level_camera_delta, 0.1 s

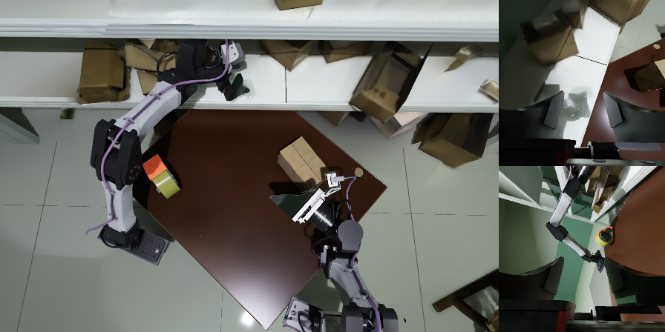R 70 821 167, -75 -8 66, 10 97 24, 87. L -26 868 548, 86 40 33, 35 3 -94, 83. Camera 1039, 0 96 29, 100 0 0

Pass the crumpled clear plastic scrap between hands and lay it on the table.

R500500500500500500501 L502517502498504497501
